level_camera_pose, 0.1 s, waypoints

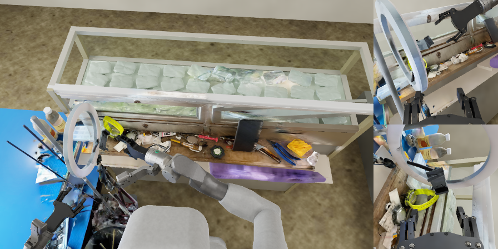R -239 937 420, -79 36 49, -22 -92 32, 66. L -409 1013 252, 56 -6 83, 82 15 -55, 61. Camera 1115, 0 88 47, 100 0 0
R440734355421536549478408532066 L398753313556494583582515445061

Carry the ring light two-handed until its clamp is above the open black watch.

R434734355419536546472407523065 L394752314557494582582517445060
